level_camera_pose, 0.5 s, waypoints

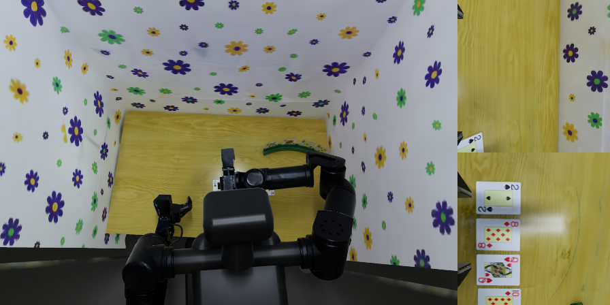R 3 1267 252, 6 99 11, 100 -7 6, 72. L -226 1246 210, 6 60 79, 100 -2 -6, 107. Camera 1395, -1 95 30, 100 1 0
R501817313506599511600493506072 L444811302506560579600498494107

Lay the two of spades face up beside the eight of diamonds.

done
